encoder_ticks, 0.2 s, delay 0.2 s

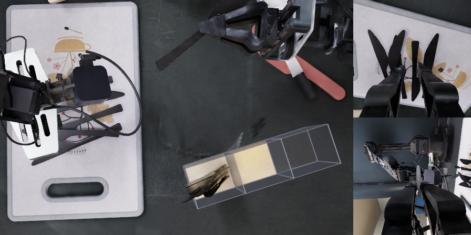R joints -1 -8 61 7 -52 87, 30 -50 221, 13 99 0, -1 0 -100, 3. L joints -11 -2 42 2 48 -26, -60 193 48, 0 -4 -100, 96 27 -1, 20. Camera -116 -2 709, 7 -2 -100, 0 -100 2
2031,1952,2740,2127,1457,3041,3,1917,2029,2521,2065,2597,1751,20

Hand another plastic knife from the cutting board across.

2031,1952,2740,2127,1457,3041,0,1917,2048,2536,2067,2583,1748,20
